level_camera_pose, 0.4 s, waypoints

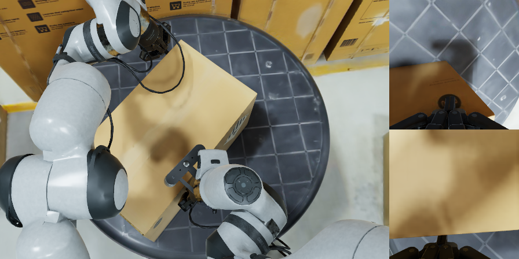R -12 981 223, -28 94 19, 67 5 74, 0. L -85 957 643, 39 91 11, 59 -34 74, 0. Camera 1164, 0 93 38, 100 0 0
R497745306472594519567505574000 L479739411539591511559466574000

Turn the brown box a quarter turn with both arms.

R491742309468593520578514562000 L496739411543590504571463560000
